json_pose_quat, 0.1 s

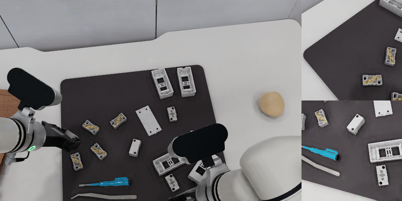R 220 -45 79, 16 25 -96, 29 -94 -19, 35. L 387 183 77, 30 -27 -91, -66 -75 0, 36. Camera 92 34 789, 45 -6 -89, -13 -99 0
{"right": {"position": [0.220, -0.045, 0.079], "rotation": [0.112, -0.979, -0.139, -0.097], "gripper": 0.035}, "left": {"position": [0.387, 0.183, 0.077], "rotation": [0.076, 0.915, -0.346, 0.193], "gripper": 0.036}}

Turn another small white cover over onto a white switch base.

{"right": {"position": [0.221, -0.050, 0.076], "rotation": [0.073, -0.979, -0.154, -0.115], "gripper": 0.036}, "left": {"position": [0.387, 0.182, 0.077], "rotation": [0.077, 0.915, -0.346, 0.194], "gripper": 0.000}}
